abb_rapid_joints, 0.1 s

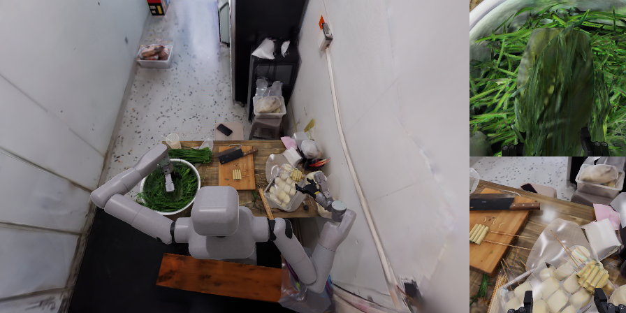R joints -52 32 76 -126 31 44 68, 265 -435 288, 74 33 -58, 41 -91 1, 70. L joints -124 60 138 -102 -7 -41 -75, 332 326 158, -18 0 -98, -29 96 6, 63. Camera -101 -38 1332, 46 -1 -89, -1 -100 1
T_ROB_R: MoveAbsJ [-51.5,31.6,75.6,-125.8,31.4,44.4,67.6], vmax, fine, tool0;
T_ROB_R: g_MoveTo 70.0;
T_ROB_L: MoveAbsJ [-123.9,60.0,138.3,-102.3,-7.3,-40.8,-74.7], vmax, fine, tool0;
T_ROB_L: g_MoveTo 63.0;

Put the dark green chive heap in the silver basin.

T_ROB_L: MoveAbsJ [-121.7,59.8,138.3,-102.0,-5.2,-40.3,-72.4], vmax, fine, tool0;
T_ROB_L: g_MoveTo 57.5;
